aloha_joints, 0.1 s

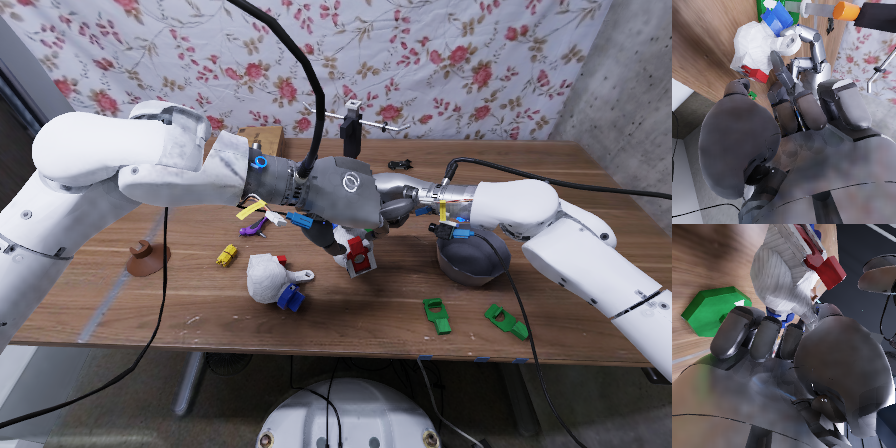R joints -47 -35 -23 -102 5 1 38, 480 19 160, -35 83 -44, -93 -25 26, 20, tips -38 -146 234, -38 -176 234, -13 -138 139, 5 -143 129, 24 -148 124. L joints 39 39 20 -122 56 -54 -34, 413 1 180, 35 -6 -93, 39 -90 20, 35, tips -58 145 226, -56 189 226, -25 148 130, -6 152 122, 12 163 111. Camera 111 24 538, 69 1 -73, 0 -100 -1
[0.688, 0.683, 0.355, -2.131, 0.975, -0.950, -0.601, 0.36, -0.058, 0.145, 0.226, -0.056, 0.189, 0.226, -0.025, 0.148, 0.130, -0.006, 0.152, 0.122, 0.012, 0.163, 0.111, -0.826, -0.607, -0.396, -1.776, 0.080, 0.009, 0.670, 0.22, -0.038, -0.146, 0.234, -0.038, -0.176, 0.234, -0.013, -0.138, 0.139, 0.005, -0.143, 0.129, 0.024, -0.148, 0.124]

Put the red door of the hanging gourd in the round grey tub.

[0.705, 0.682, 0.341, -2.109, 1.029, -0.966, -0.512, 0.39, -0.058, 0.146, 0.226, -0.056, 0.188, 0.226, -0.025, 0.148, 0.130, -0.006, 0.152, 0.122, 0.012, 0.163, 0.111, -0.827, -0.607, -0.397, -1.776, 0.080, 0.009, 0.670, 0.00, -0.038, -0.146, 0.234, -0.038, -0.176, 0.234, -0.013, -0.138, 0.139, 0.005, -0.143, 0.129, 0.024, -0.148, 0.124]
